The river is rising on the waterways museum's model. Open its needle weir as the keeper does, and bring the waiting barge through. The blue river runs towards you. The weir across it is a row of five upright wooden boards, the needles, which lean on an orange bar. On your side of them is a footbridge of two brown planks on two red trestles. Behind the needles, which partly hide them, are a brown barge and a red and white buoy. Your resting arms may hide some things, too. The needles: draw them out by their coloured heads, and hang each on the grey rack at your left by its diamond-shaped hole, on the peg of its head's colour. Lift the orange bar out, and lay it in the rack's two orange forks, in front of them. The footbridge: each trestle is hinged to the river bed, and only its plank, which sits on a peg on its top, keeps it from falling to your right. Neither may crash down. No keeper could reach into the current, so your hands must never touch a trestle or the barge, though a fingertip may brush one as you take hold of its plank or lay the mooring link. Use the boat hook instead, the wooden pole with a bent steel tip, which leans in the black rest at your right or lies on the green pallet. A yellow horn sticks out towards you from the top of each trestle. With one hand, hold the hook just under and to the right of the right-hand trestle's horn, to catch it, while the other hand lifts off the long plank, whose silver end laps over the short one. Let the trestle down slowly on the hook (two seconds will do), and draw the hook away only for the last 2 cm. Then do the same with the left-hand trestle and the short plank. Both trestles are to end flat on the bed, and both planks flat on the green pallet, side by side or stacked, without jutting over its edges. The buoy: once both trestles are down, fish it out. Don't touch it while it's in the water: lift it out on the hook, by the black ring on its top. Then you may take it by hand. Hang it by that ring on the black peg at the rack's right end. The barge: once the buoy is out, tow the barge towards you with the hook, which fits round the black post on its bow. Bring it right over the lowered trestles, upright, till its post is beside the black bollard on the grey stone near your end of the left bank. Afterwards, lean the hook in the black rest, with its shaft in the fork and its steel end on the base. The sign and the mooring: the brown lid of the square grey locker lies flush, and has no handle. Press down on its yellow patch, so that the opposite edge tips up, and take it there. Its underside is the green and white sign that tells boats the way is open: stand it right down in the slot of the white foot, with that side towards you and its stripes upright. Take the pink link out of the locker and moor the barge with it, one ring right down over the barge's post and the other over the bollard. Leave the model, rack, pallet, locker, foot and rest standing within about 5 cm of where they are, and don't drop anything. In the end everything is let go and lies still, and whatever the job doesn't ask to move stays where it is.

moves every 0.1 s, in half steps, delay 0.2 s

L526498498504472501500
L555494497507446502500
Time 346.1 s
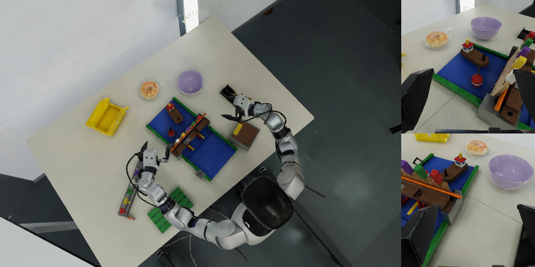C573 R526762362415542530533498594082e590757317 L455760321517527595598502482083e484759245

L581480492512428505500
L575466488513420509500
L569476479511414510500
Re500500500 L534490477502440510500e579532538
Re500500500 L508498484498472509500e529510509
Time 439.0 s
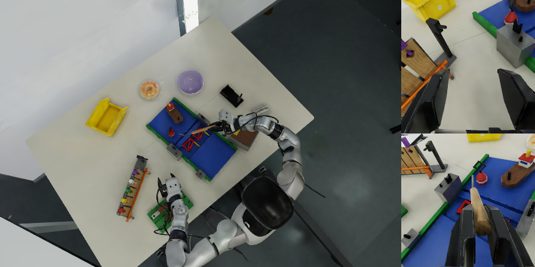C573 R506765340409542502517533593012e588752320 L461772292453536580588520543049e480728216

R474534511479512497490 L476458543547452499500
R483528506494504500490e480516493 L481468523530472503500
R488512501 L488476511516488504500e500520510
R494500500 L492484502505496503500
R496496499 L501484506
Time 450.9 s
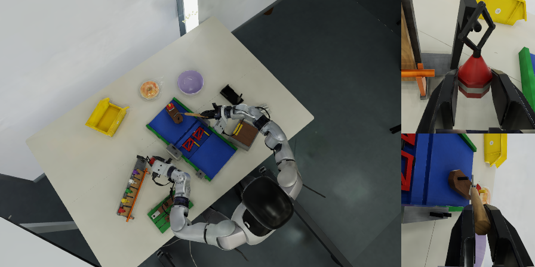C573 R502775355411545506458413525012e576748322 L442788309421534551546480586029e481756241

R517502467492492500490 L488512501
R521496470486492501490 L492506500
R528498464484490502490 L498502499500498500514
R532498455480486503490 L498502499500498500512e504510499
R533496451480484503490 L498502500500498500507e504510499
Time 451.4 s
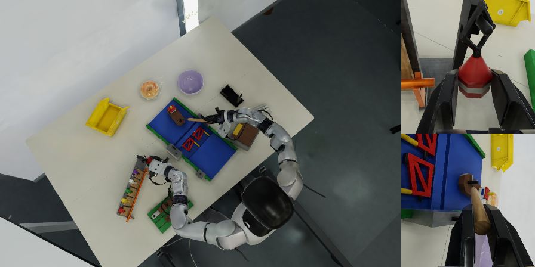C573 R506776350411545501457414529012e582750321 L440789309421534551547481586033e482757243

R531494449480484503490
R530494447480484503490 L496498499
R530494445482484500490
R528494446484482500490 L515492492
R528494446485482499490 L527486483
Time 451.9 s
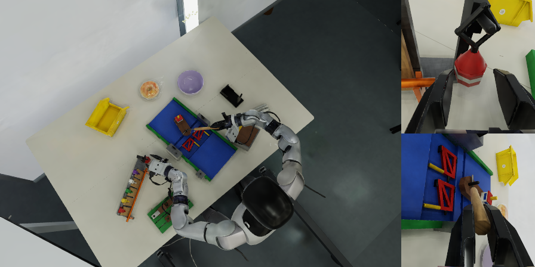C573 R514776341411544486454419536012e589751320 L440790309420534550546481587040e482758242

R528496446489480499490 L536478481499508502500
R530496445492478500490 L540474480497512505500
R532496447494476500490 L538462480492532510500
R535496448495474497490 L541450484485548516500
R537498450495474497490 L542442486482560521500
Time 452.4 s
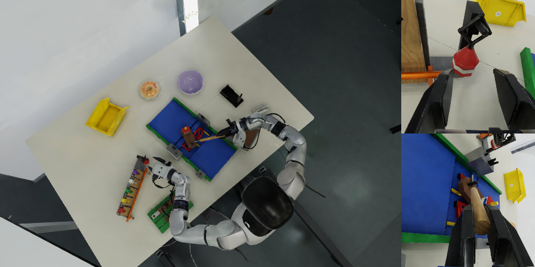C573 R520775330415544471448422534012e595749319 L446784305423532555553484584040e480753235

R541500449495472497490 L549444490482564519500
R540502455495476497490 L543448491484558518500
R539500459497476497490 L539456492485552516500
R539502466495480497490 L526476498492532508500
R536502470495482497490 L514490499497514503500
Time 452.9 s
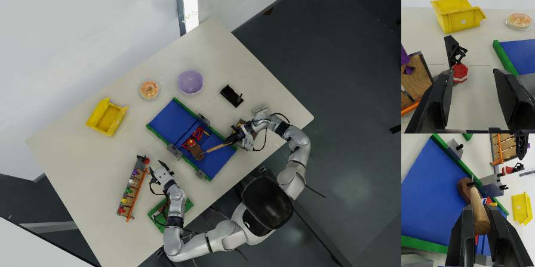C573 R528774321424546454440423523012e598748318 L452770301448530580585505553040e477739222

R532502478495484497490 L507498504
R529504483497488497490
R518504489497492497490 L498496500
R511502493
R505504495
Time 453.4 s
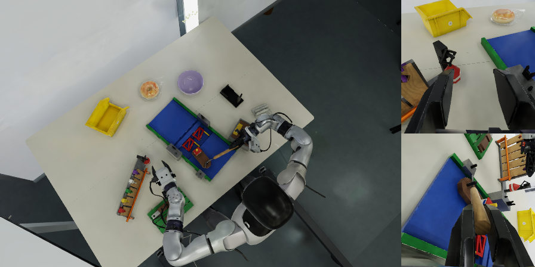C573 R533774317429546447437424518012e599747318 L454770301451531582587506549040e478736220

R503504497
R503504497
R503504497
R503502497
R503502497
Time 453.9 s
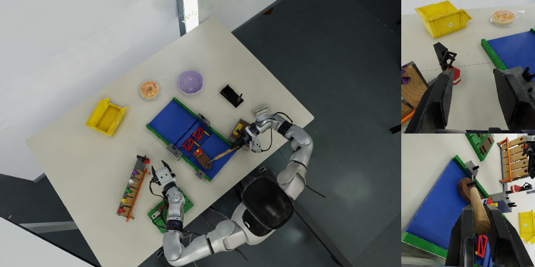C573 R533774317430547447437425518012e599746318 L454769301451531582587506549040e478737220

hold
hold
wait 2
R495486503
R489472507500502500490
R490444509498504500490
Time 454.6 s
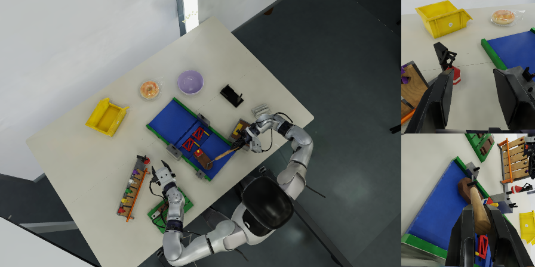C573 R534774317430546446436425518012e600745318 L454769301451531582587506549040e478737220

R496424509498506500490
R506434533484526502490
R514456556470548503490
R521478577462566503490
R521482585460572506490
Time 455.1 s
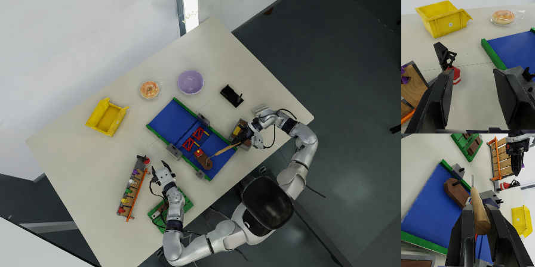C573 R535763322423543452439428533012e603739317 L454769301451531582587506549040e478737220

R520484590461574508490
R521484594461576508490
R526488595460576506490
R527492594458576504490
R529496594458576504490
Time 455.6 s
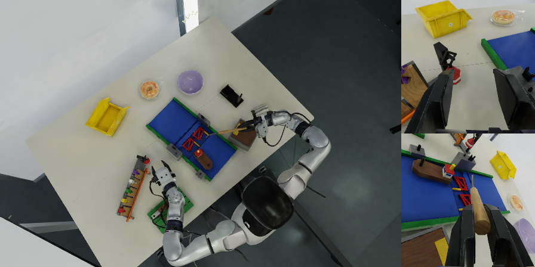C573 R541761340406531490474445579012e611732312 L454769301451531582587506549040e478737220

R531498593457576502490
R533500593457576502490
R537502592457576500490
R540504593457576500490
R539498591459574502490
